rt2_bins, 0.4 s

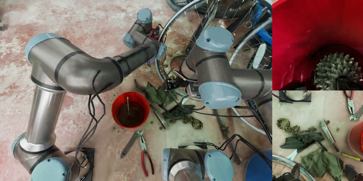R 310 -199 236, -1 0 -100, 0 100 0, 87. L 736 -117 69, 23 -16 -96, -97 8 -25, 38. Camera 81 9 766, 41 -4 -91, -4 -100 2

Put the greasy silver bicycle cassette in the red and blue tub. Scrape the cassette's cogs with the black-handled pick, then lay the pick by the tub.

0 128 128 128 128 128 128 0 128 127 124 128 128 128 239
